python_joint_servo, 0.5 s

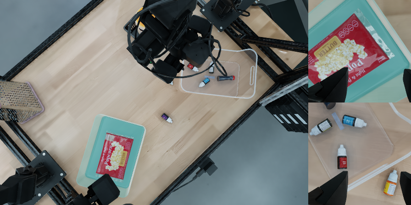R joints 3 103 91 -85 -23 -99, -74 -158 181, -39 -14 -91, -17 98 -7, 39. L joints -46 78 67 -74 0 50, -171 294 173, -7 -5 -100, 11 99 -6, 41. Camera -127 25 699, 6 -6 -100, -68 -73 1
right.servo_j([0.060, 1.791, 1.587, -1.492, -0.400, -1.727])
right.gripper.move(0.039)
left.servo_j([-0.800, 1.358, 1.169, -1.289, 0.002, 0.871])
left.gripper.move(0.041)

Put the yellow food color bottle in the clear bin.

right.servo_j([-0.207, 2.133, 1.435, -1.185, -0.683, -1.991])
right.gripper.move(0.040)
left.gripper.move(0.042)
